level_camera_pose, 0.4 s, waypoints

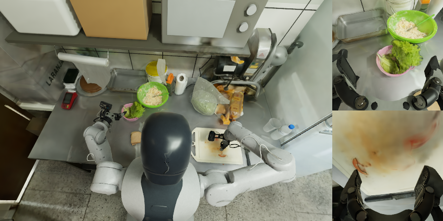R 432 1114 384, 0 100 1, 34 -1 94, 102. L -319 912 563, 33 26 91, 94 2 -35, 121. Camera 1167, 1 86 51, 100 -1 0
R608778346500600501534499594102 L420728391533526591594502465121

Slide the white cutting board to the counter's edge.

R602782365500600500508500600103
